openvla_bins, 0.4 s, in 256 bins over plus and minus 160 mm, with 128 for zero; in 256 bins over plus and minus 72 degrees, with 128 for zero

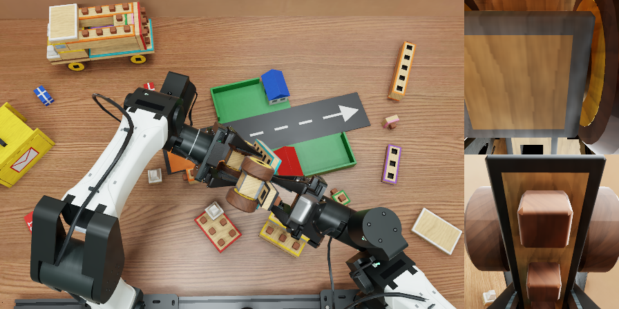R 51 51 646, -90 -43 3, 42 -89 -16, 31. L 31 25 712, 90 39 22, 43 -89 -18, 60. Camera 899, 0 -34 -94

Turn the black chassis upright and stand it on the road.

131 112 137 97 126 130 0 108 120 122 129 128 129 166
